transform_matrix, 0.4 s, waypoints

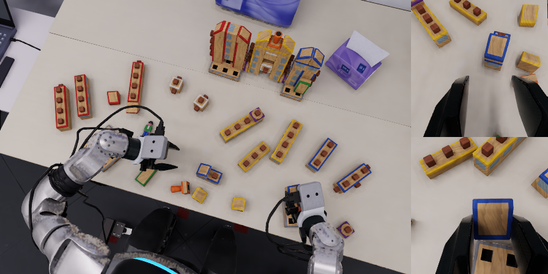R 312 -181 71, 56 42 -71, 59 -81 -1, 31. L 260 120 109, 29 -73 -62, -94 -34 -4, 40. Camera 137 -22 857, 26 12 -96, 43 -90 0
right matrix: 0.582 0.589 0.561 0.312 0.412 -0.808 0.421 -0.181 0.701 -0.014 -0.713 0.071; gripper: 0.031
left matrix: 0.179 -0.940 0.292 0.260 -0.597 -0.339 -0.727 0.120 0.782 -0.044 -0.621 0.109; gripper: 0.040

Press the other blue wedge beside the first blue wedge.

right matrix: 0.335 0.892 0.303 0.290 0.621 -0.451 0.641 -0.082 0.708 -0.027 -0.705 0.082; gripper: 0.000
left matrix: 0.179 -0.940 0.291 0.260 -0.597 -0.339 -0.727 0.120 0.782 -0.044 -0.622 0.109
